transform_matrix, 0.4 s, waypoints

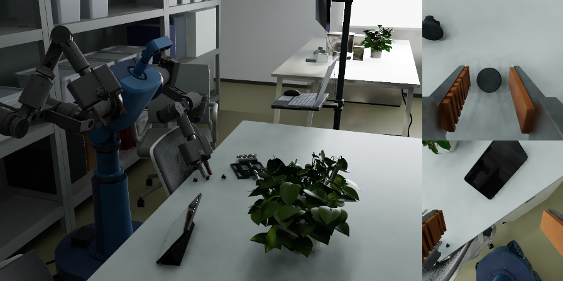R 237 -487 381, 57 -1 -82, -51 -79 -34, 68. L 379 -49 27, 50 -17 -85, -33 -94 -1, 28. Camera 988 -1676 805, -32 88 -34, 94 34 0
right matrix: 0.643 -0.515 0.567 0.237 -0.619 -0.785 -0.011 -0.487 0.451 -0.344 -0.824 0.381; gripper: 0.068
left matrix: 0.800 -0.335 0.497 0.379 -0.289 -0.942 -0.169 -0.049 0.525 -0.008 -0.851 0.027; gripper: 0.028

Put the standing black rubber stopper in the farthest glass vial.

left matrix: 0.799 -0.332 0.501 0.381 -0.289 -0.943 -0.164 -0.049 0.527 -0.013 -0.850 0.023
